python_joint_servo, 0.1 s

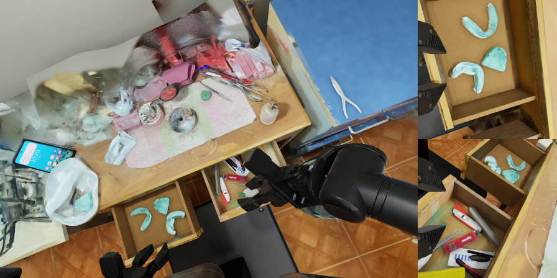R joints 104 -66 -64 -150 -76 39 12, 138 -215 30, 3 57 -82, 57 -68 -45, 53. L joints 111 125 17 -156 68 -26 81, 77 115 4, 28 -20 -94, -23 -96 14, 46. Camera 178 -237 769, 22 9 -97, -36 -92 -16
right.servo_j([1.815, -1.152, -1.125, -2.612, -1.331, 0.677, 0.202])
right.gripper.move(0.053)
left.servo_j([1.940, 2.185, 0.300, -2.728, 1.194, -0.454, 1.411])
left.gripper.move(0.046)

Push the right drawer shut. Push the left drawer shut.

right.servo_j([1.838, -1.083, -1.085, -2.621, -1.325, 0.643, 0.192])
right.gripper.move(0.049)
left.servo_j([2.011, 2.155, 0.282, -2.705, 1.104, -0.486, 1.412])
left.gripper.move(0.047)
